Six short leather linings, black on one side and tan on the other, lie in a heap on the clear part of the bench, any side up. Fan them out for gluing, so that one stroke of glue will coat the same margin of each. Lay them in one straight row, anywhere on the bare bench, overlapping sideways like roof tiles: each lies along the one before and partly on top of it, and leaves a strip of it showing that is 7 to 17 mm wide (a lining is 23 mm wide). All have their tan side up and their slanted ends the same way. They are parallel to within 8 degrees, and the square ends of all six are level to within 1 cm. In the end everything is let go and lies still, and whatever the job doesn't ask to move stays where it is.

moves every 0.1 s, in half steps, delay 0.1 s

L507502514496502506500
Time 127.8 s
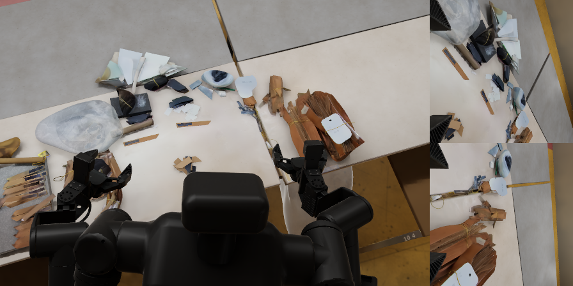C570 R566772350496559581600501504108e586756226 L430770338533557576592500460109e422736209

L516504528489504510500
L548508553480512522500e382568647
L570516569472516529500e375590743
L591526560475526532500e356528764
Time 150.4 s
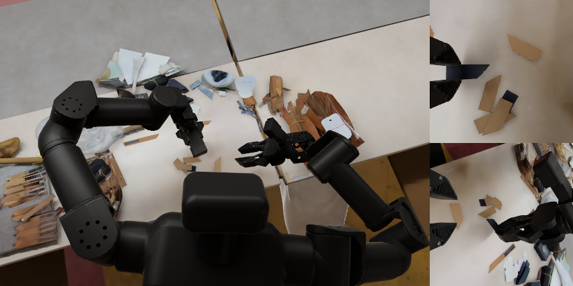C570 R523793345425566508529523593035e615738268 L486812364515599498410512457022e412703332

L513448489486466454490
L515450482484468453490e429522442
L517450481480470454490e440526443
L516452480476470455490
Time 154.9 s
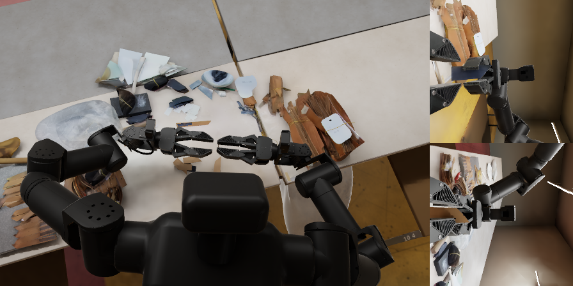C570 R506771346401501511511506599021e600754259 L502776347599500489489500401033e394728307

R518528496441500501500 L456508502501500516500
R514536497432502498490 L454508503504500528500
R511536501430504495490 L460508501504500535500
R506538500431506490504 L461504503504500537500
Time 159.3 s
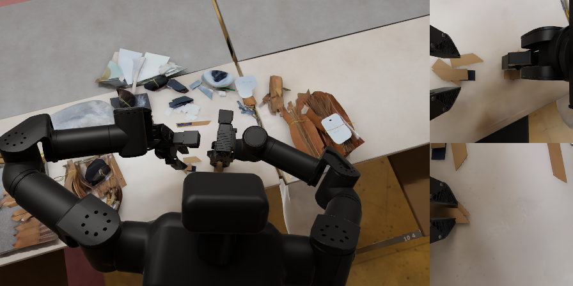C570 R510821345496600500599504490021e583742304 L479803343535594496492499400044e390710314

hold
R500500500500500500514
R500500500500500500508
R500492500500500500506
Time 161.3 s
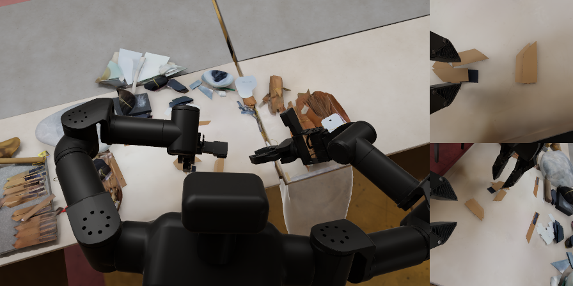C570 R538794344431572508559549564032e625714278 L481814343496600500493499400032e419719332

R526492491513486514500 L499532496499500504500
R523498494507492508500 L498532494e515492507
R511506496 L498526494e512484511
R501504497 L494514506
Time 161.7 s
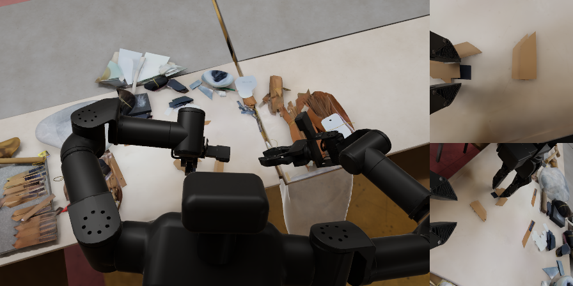C570 R543793343425566508550549572033e628711272 L482819341494600499493498400032e423720333

L496512501
L499506498
L499504498e501490504
Le501488504
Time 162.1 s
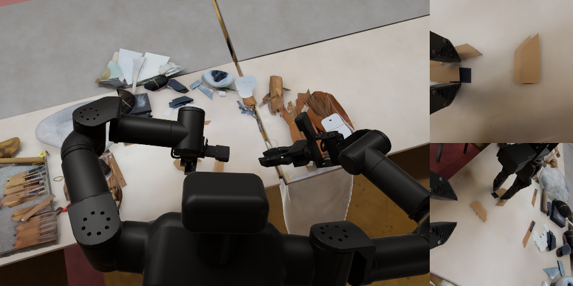C570 R543793343425566507550549572033e628711272 L481821342494600499493499400032e424718333

hold
hold
hold
hold
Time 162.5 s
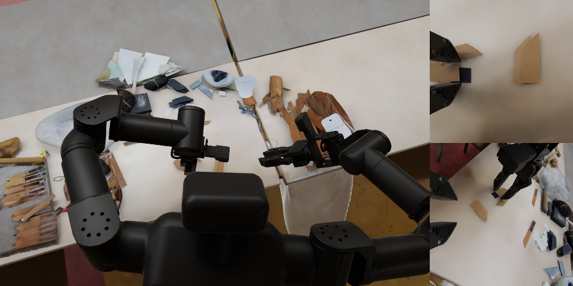C570 R543793343425566507550549572033e628711272 L481821342494600499493499400032e424717334

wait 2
L500498500
L500498500500500500481
L501498502502500499481e505476509
L501498502502500499485e505476509
L498498507500500500492
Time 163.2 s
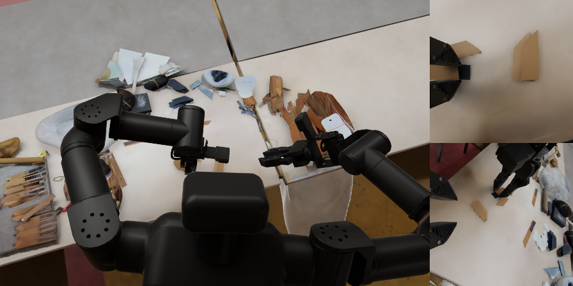C570 R543793343425566507550549572033e628711272 L481821341494600499493499400022e425716335

L500500500500500500492
L500500500500500500492
hold
hold
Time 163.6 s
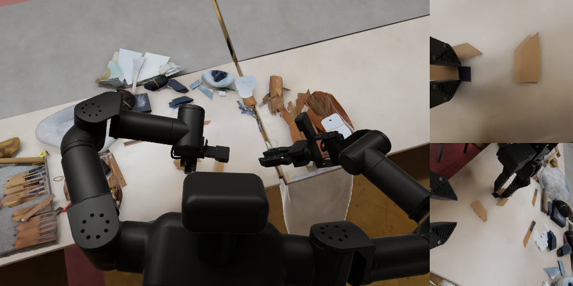C570 R543793343425566507550549572033e628711272 L481821342494600499493499400022e425715335

hold
hold
hold
L500494500
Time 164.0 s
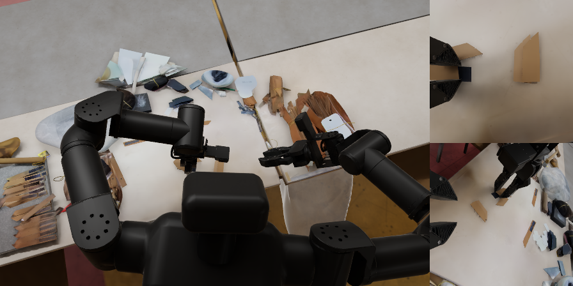C570 R543793343425566507550549572033e628711272 L481821342494600499493499400022e425714335

L500490500
L504476501
L509466501500504500490e509460514
L524464502500530500490e527428524
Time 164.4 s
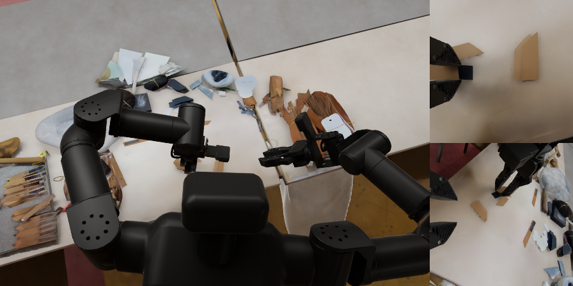C570 R543793343425566507550549572033e628711272 L482818341494600498492498400022e426711336

L532466506502556499490
L536472500501570502490
L536478500499572504490
L539486501499572504490
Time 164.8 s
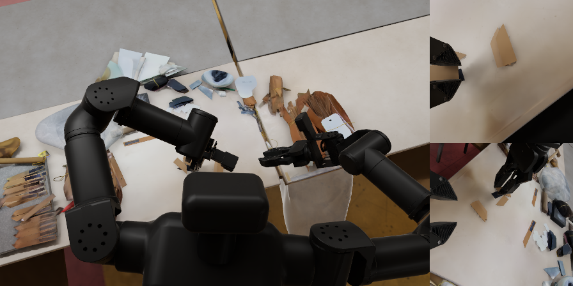C570 R543793343425566507550549572033e628711272 L490812341495600500455498411022e434697340

L539490501499572504490
L540496499498570507490e543474502
L541498503500570506490e534492501
L545506495497568503490
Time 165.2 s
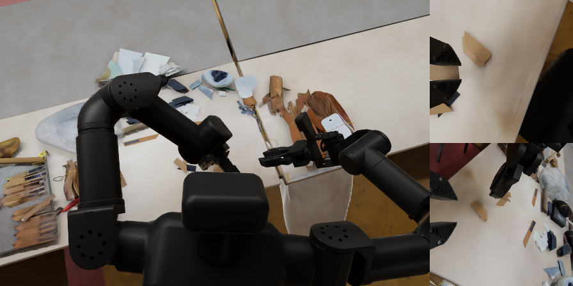C570 R543793343425566507550549572033e628711272 L499810341493600503416495445022e445687341

L545506495495570504490
L542508505498568505490e530514500
L540512505500564506490e522532501
L530516496497544503490
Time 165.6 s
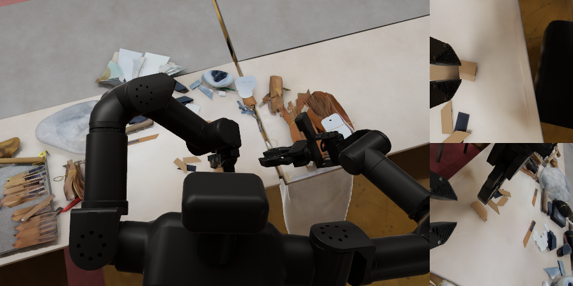C570 R543793343425566507550549572033e628711272 L508811341491599505401492493022e452687341

L521514495496530501490
L509508501498514501490e494524502
L502506499e488522502
L501502496
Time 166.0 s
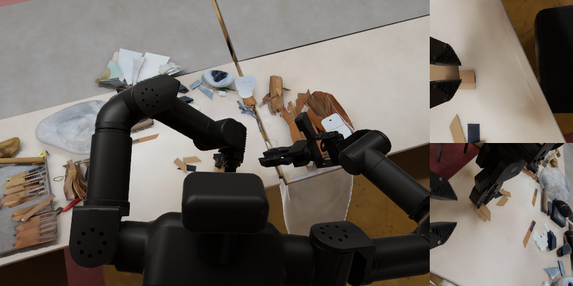C570 R543793343425566507550549572033e628711272 L512814341491599505401490512022e455691341

hold
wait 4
L499512492
L499524485498500501490
L499532485e483550500
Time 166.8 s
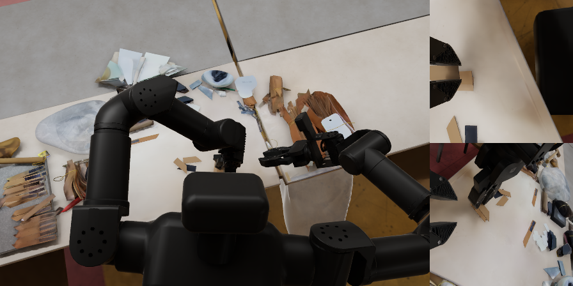C570 R543793343425566507550549572033e628711272 L512815339491600504401491511022e453693341

L497530492e474560498
L499524490
L502516493
L503506501e489522498
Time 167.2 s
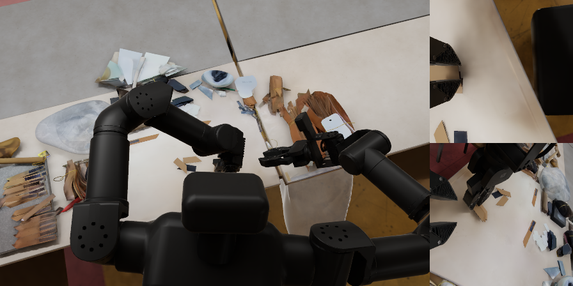C570 R543793343425566507550549572033e628711272 L512820338491599504401490511022e451701341

Le489518498
hold
hold
hold
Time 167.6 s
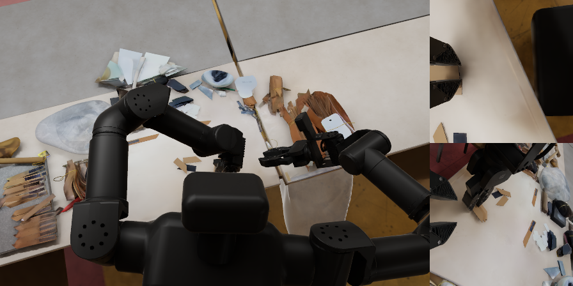C570 R543793343425566507550549572033e628711272 L512820338491600504401490511022e450704341

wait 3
L498500501500500500514
L500500500500500500508
L500492500500500500505
L500486500e473520497
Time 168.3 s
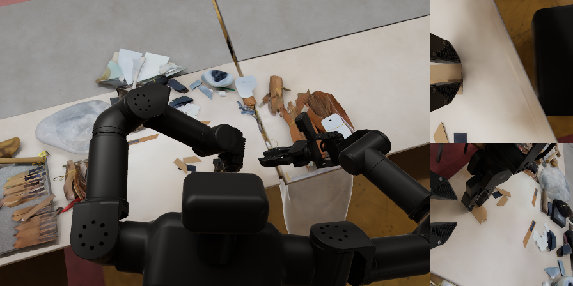C570 R543793343425566507550549572033e628711272 L512820338491599504401490511029e449704341

L492474503e459518497
L487470498
L456466509501476496500
L427466521502452493500
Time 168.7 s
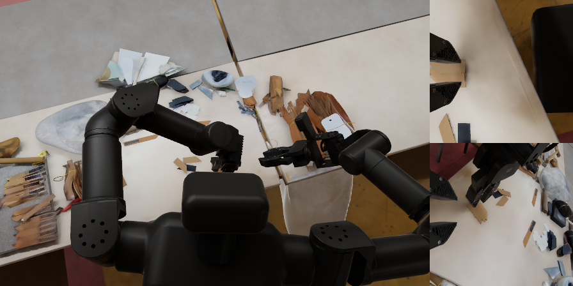C570 R543793343425566507550549572033e628711272 L509815339491599504401490508029e441706340

L406478522501438491508e373512474
L405486520501436491508e375520463
L402496515499434492511
L405498518499434492508
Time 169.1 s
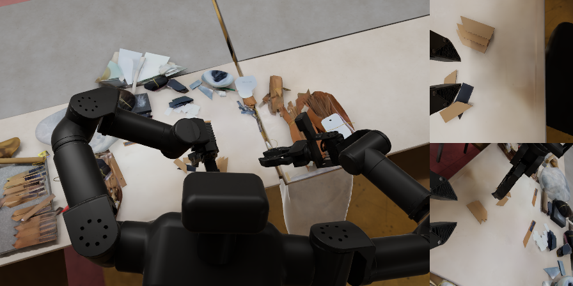C570 R543793343425566507550549572033e628711272 L490811344495600502406496466035e419706335

L407504519499434492509
L409508519497436492506
L434510512498454494506
L459510510499470496500e465518468
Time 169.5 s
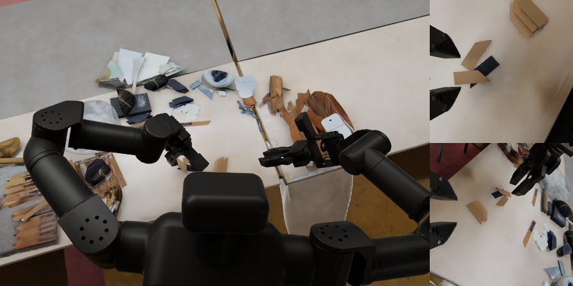C570 R543793343425566507550549572033e628711272 L472812348499600500430500429044e402709326

L484506501499486498500e483516482
L492502501500494500500
hold
hold
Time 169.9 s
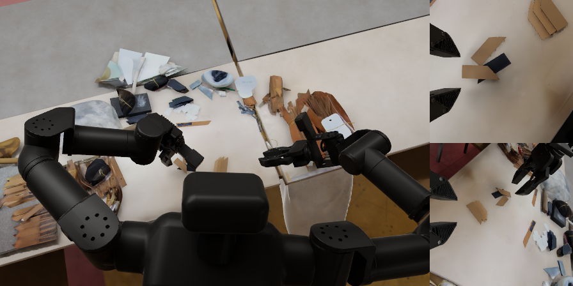C570 R543793343425566507550549572033e628711272 L468814349500600500437500422047e399710322

hold
Le509476514
Le521452529
L499496504e530438536
L497498503e533436535
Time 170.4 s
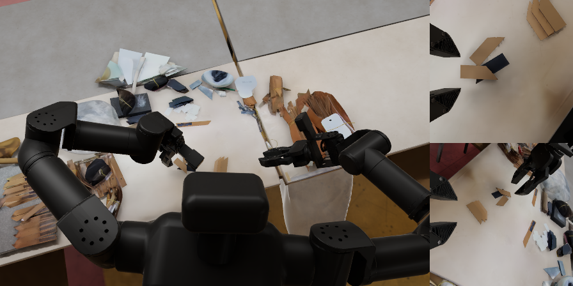C570 R543793343425566507550549572033e628711272 L469814348501600499437500422047e401706325

L495500504e538432536
L491500505e543426534
L488498508e550420534
L486498509e555420532
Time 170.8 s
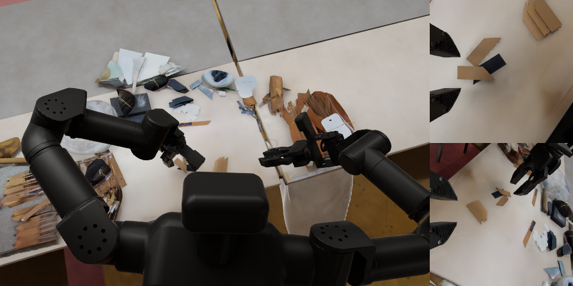C570 R543793343425566507550549572033e628711272 L470814348501600499436500423047e407696330

L486496509e560420528
L486496509e564422525
L488496508e562432519
L489498510
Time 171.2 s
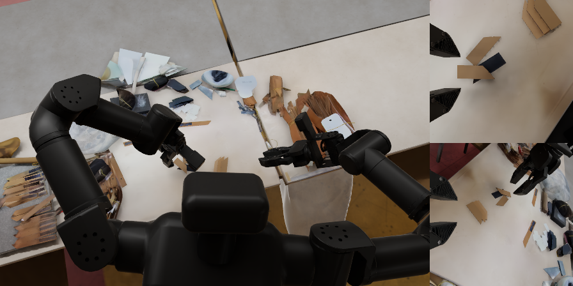C570 R543793343425566507550549572033e628711272 L470814348501600499436500423047e415686335

L492498507
L495498504
hold
hold
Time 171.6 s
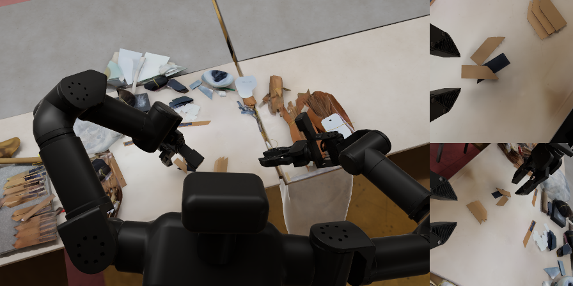C570 R543793343425566507550549572033e628711272 L469813349500600500437500423047e418682336

hold
hold
hold
hold
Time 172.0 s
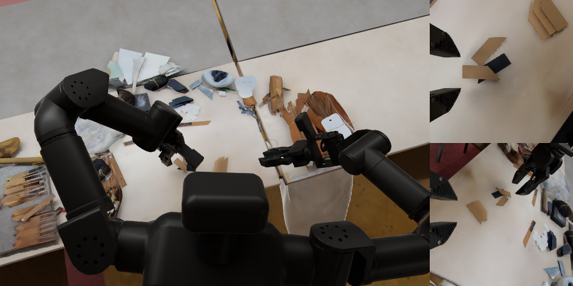C570 R543793343425566507550549572033e628711272 L468813349500600500437500422047e420681336

hold
L502514499500504500485
L504528501500508500485
L502536495500508500488
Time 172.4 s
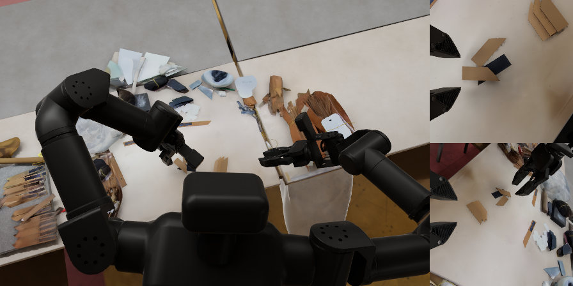C570 R543793343425566507550549572033e628711272 L469815349500600500436501424041e420682336

L500534494500508500495
L500526494
L501522496
L501516497
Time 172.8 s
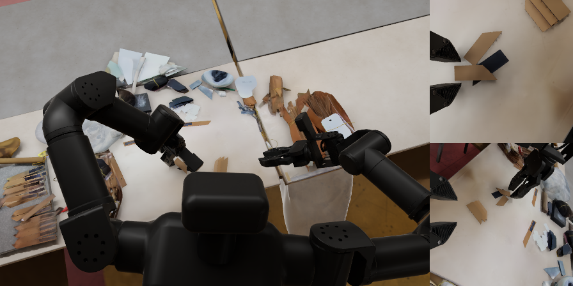C570 R543793343425566507550549572033e628711272 L469820349500600501432501426033e423685338

L501510496
L499506498
hold
hold
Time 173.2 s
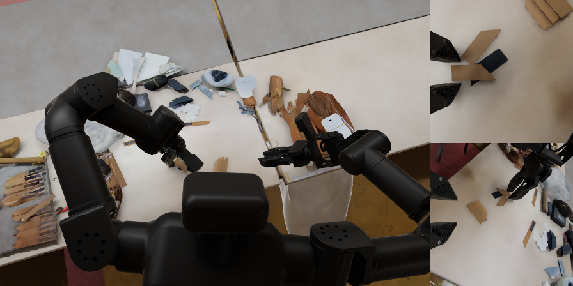C570 R543793343425566507550549572033e628711272 L469822349500600501432501426033e423687338

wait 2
L501500497
L501498497
L501498497498500501481
L502498499498500501481
L503498501500500500485
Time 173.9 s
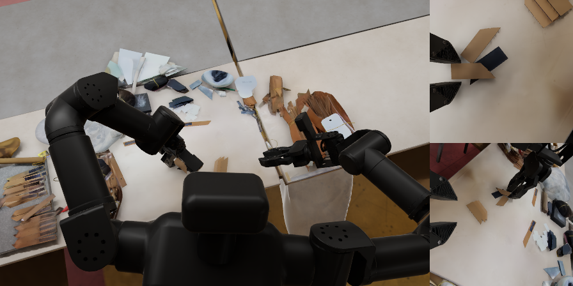C570 R543793343425566507550549572033e628711272 L469822348500600500432500426026e423687338

L501500502502500499492
L501500502502500499492
L501500502500500500492
hold
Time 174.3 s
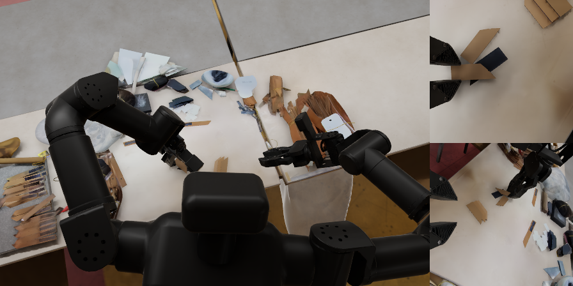C570 R543793343425566507550549572033e628711272 L469822348500600500432500427022e423687338

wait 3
L500494500
L500490500
L508474499
L514462497
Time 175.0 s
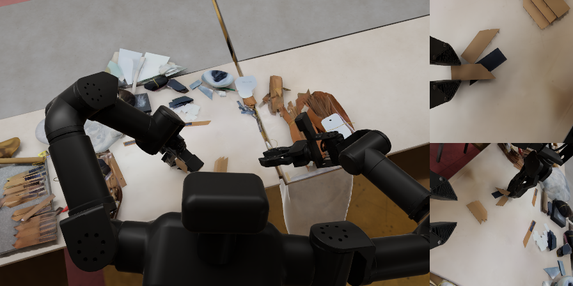C570 R543793343425566507550549572033e628711272 L469821348500600500432500427022e423686338

L532460495500474500490
L544466491501446502490
L559474486501432502490
L564482482498430501490
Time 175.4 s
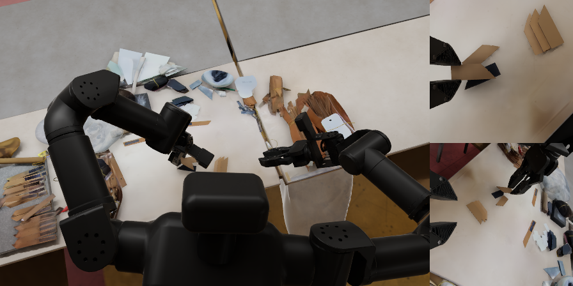C570 R543793343425566507550549572033e628711272 L474814347498600500454499411022e425687338

L566486483498428501490
L564490484499428503490
L566492483499428503490
L564494484501426502490
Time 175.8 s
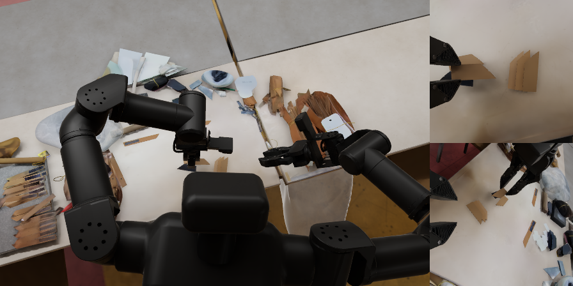C570 R543793343425566507550549572033e628711272 L485811344495600499504499400022e430700339

L561498485501424502490e537520502
L559500488501422504490e531504504
L549502494503424509490
L547502490503426508490
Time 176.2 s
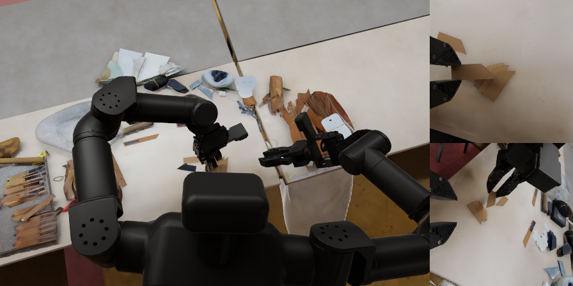C570 R543793343425566507550549572033e628711272 L498811341494600497555501417022e436707339

L549506483502426506490
L550508479502428506490
L553508477502432506490
L553508477504434505490
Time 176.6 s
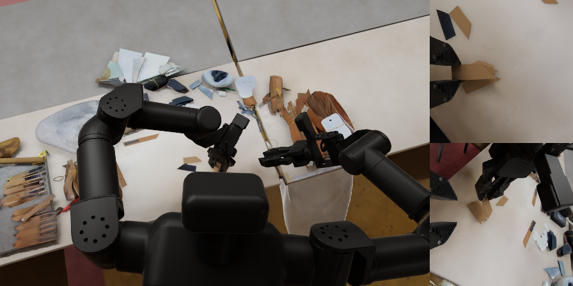C570 R543793343425566507550549572033e628711272 L508812339491599496590507457022e438712338

L540510482503450503490
L526510484501468502490
L513506494500486500490
L507500495
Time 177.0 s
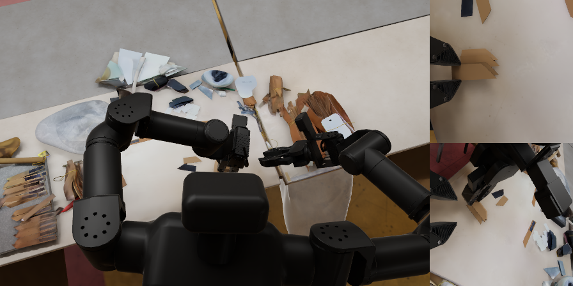C570 R543793343425566507550549572033e628711272 L514814336489599495599510487022e442718337

hold
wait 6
L503512501
L504524501500498500490
L503530497
